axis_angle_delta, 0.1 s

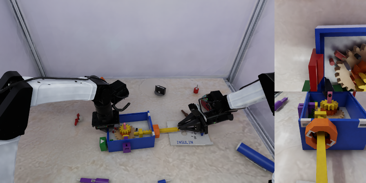R 316 -176 70, -11 95 -30, 99 13 3, 18. L 302 132 67, 13 2 -99, 12 -99 0, 8. Camera -169 10 665, 77 0 -64, 0 -100 0

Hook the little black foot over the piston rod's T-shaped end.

right position: -0.3 0.0 0.5; rotation: -0.97 0.24 -0.04 2.6; gripper: 0.0
left position: 0.0 0.0 0.0; gripper: 0.4
